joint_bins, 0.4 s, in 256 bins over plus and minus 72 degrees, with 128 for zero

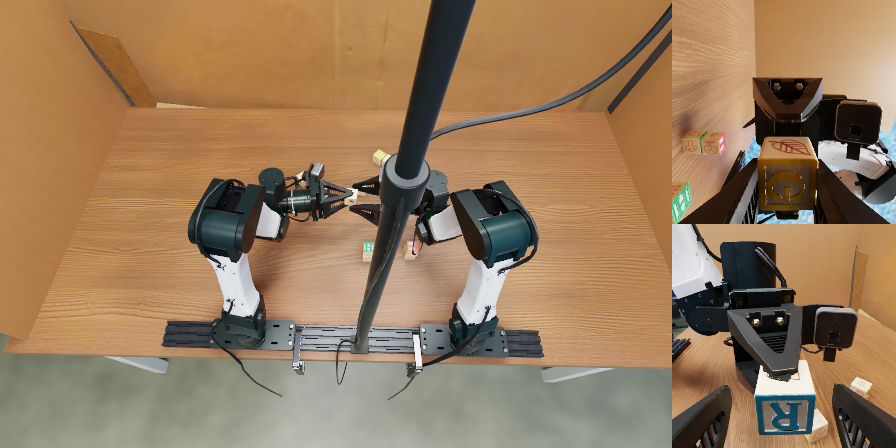R joints 18 106 34 72 -67 1, 303 9 169, 11 99 -1, 99 -11 -2, 60. L joints -10 105 31 71 73 -89, 303 31 168, 12 -99 0, 2 0 100, 29. Camera -196 30 930, 49 3 -87, 3 -100 -1

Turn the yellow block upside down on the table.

128 128 128 128 128 128 155 128 127 128 128 129 128 0
